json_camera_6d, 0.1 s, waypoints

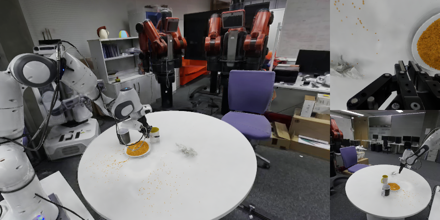R -112 164 1070, 27 81 52, -85 -5 52, 12. Camera 748, -7 -91 -41
{"arm": {"position": [-0.112, 0.164, 1.070], "rotation": [-0.452, 0.584, -0.674, -0.850, -0.054, 0.524], "gripper": 0.012}}

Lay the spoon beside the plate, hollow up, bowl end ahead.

{"arm": {"position": [-0.129, 0.214, 1.060], "rotation": [-0.505, 0.679, -0.533, -0.794, -0.125, 0.594], "gripper": 0.000}}
